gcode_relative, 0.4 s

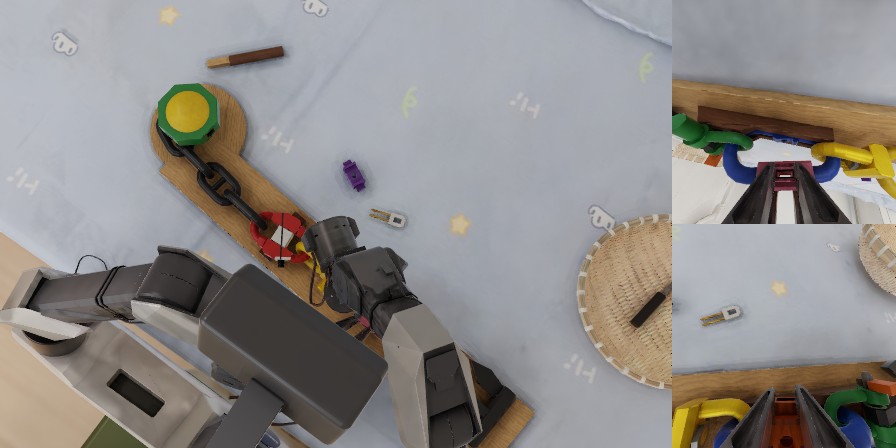R 292 -45 76, 23 -25 -94, -14 -97 22, 20. L 230 -38 74, 76 -24 -60, 12 96 -24, 19. Camera 167 -38 1190, 15 11 -98, 58 -82 0

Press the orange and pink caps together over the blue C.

T1 G91 G1 X-6.2 Y1.1 Z0.1 A0.0 B0.0 C0.0 S0.0
T2 G91 G1 X0.8 Y-0.1 Z0.0 A0.0 B0.0 C-0.1 S0.0
